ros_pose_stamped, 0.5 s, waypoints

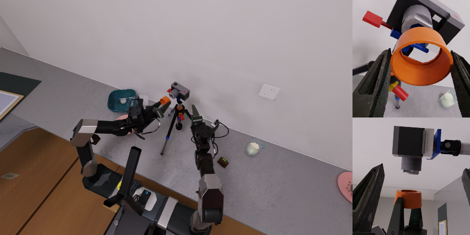R 378 -126 430, 83 56 0, 3 -3 -100, 72. L 364 21 441, 96 -27 1, -24 -83 50, 53. Camera -161 -277 1152, 54 24 -81, 41 -91 0
right_pose: {position: {x: 0.3776, y: -0.1262, z: 0.4296}, orientation: {x: -0.632, y: 0.317, z: -0.344, w: 0.619}}
right_gripper: {position: 0.0719}
left_pose: {position: {x: 0.3644, y: 0.0208, z: 0.4410}, orientation: {x: 0.698, y: 0.087, z: 0.655, w: 0.274}}
left_gripper: {position: 0.0530}

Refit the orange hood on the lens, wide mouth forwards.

right_pose: {position: {x: 0.3767, y: -0.1357, z: 0.4321}, orientation: {x: -0.611, y: 0.351, z: -0.355, w: 0.614}}
right_gripper: {position: 0.0716}
left_pose: {position: {x: 0.3793, y: 0.0190, z: 0.4396}, orientation: {x: 0.698, y: 0.095, z: 0.658, w: 0.266}}
left_gripper: {position: 0.0126}
